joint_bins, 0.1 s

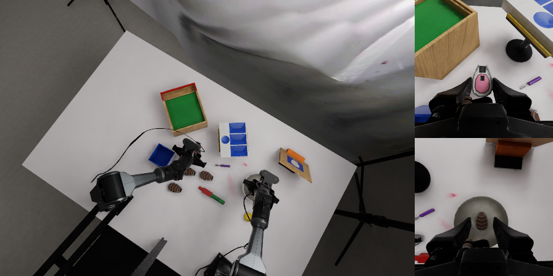R joints 10 106 -69 -6 41 14, 397 -236 88, 27 0 -96, 1 -100 1, 46. L joints -32 112 -61 55 27 -87, 381 103 71, 59 4 -81, 4 -100 -2, 41. Camera 276 -30 1187, 16 10 -98, 54 -84 0

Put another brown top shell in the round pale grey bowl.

133 126 126 130 134 114 119 131 133 103 105 143 162 1
